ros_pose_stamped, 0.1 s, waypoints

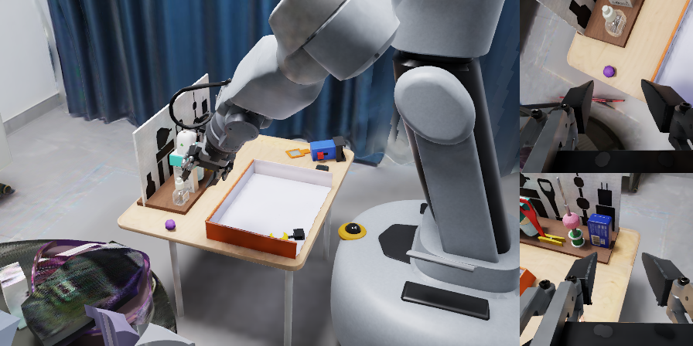R 415 -270 196, 80 25 -54, 29 -96 -1, 46. L 428 249 154, 52 -28 -81, -82 -42 -39, 50. Camera -54 1102 756, 32 -80 -51, -93 -36 -1
right_pose: {position: {x: 0.4150, y: -0.2701, z: 0.1962}, orientation: {x: -0.869, y: -0.129, z: -0.473, w: 0.074}}
right_gripper: {position: 0.0462}
left_pose: {position: {x: 0.4279, y: 0.2487, z: 0.1539}, orientation: {x: -0.783, y: 0.538, z: -0.310, w: 0.034}}
left_gripper: {position: 0.0497}

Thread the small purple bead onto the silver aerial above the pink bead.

right_pose: {position: {x: 0.3865, y: -0.3113, z: 0.2091}, orientation: {x: -0.870, y: -0.134, z: -0.469, w: 0.073}}
right_gripper: {position: 0.0475}
left_pose: {position: {x: 0.4363, y: 0.2453, z: 0.1395}, orientation: {x: -0.740, y: 0.617, z: -0.258, w: 0.070}}
left_gripper: {position: 0.0495}
